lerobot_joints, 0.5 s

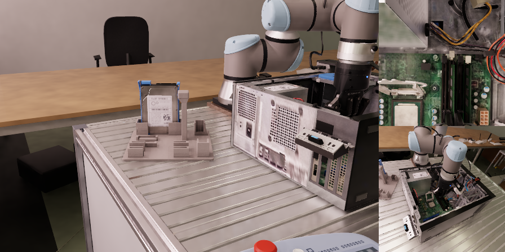R joints 69 -80 123 -134 -91 -22, 478 -39 65, 0 0 -100, -1 100 0, 3. Camera 1002 -742 357, -83 45 -33, 47 88 0
{"j1.pos": 69.3, "j2.pos": -80.2, "j3.pos": 123.0, "j4.pos": -133.9, "j5.pos": -91.0, "j6.pos": -22.1, "grip.pos": 3}

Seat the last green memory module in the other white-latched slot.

{"j1.pos": 69.2, "j2.pos": -79.6, "j3.pos": 123.3, "j4.pos": -134.8, "j5.pos": -90.9, "j6.pos": -22.1, "grip.pos": 0}
